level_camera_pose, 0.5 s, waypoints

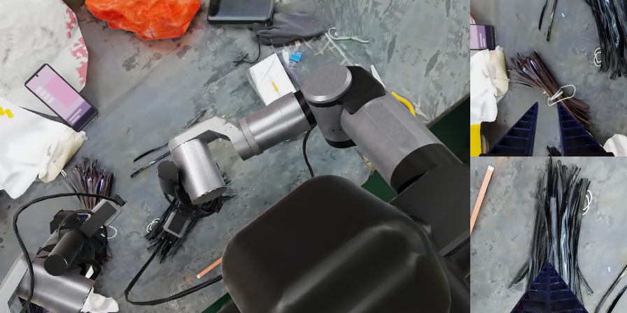R -94 1126 91, -11 97 -22, -89 0 45, 1. L -301 1038 41, -1 91 40, 70 30 -65, 29. Camera 1173, 0 99 17, 100 0 0
R477781273489597478411500545001 L425760260499591540570530435029

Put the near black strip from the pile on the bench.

R471782315470595497433481572000 L425759260499591540570530435030
